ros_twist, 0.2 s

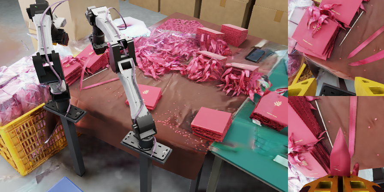R 254 191 212, 16 27 -95, -52 -80 -31, 4. L 131 311 288, 49 17 -86, 34 -94 0, 42. Camera -664 -614 932, 66 39 -64, 50 -86 -1

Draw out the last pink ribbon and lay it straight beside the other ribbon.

right_twist: {linear: {x: 0.030, y: -0.015, z: -0.045}, angular: {x: 0.01, y: -0.01, z: 0.00}}
right_gripper: {position: 0.000}
left_twist: {linear: {x: 0.000, y: 0.000, z: 0.000}, angular: {x: 0.00, y: 0.00, z: 0.00}}
left_gripper: {position: 0.042}
